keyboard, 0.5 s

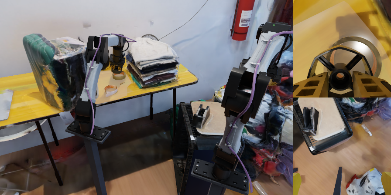R 436 423 728, 17 90 41, 91 2 -41, 93. L -202 648 1275, -14 92 36, 97 20 -13, 25. Camera 721, 0 57 82, 100 0 0

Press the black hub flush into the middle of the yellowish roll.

L> d2 f13 w1 k1 j1 x25
